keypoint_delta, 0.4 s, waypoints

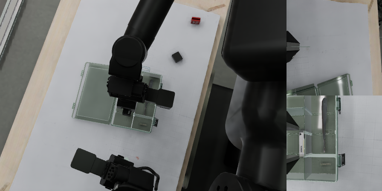R -42 1042 219, -1 100 0, -20 0 -98, 47. L -100 953 15, -35 93 14, 37 0 93, 1. Camera 1103, 0 97 23, 100 0 0

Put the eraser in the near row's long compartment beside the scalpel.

R499552499508501527497500471 L500500500498500496502500504
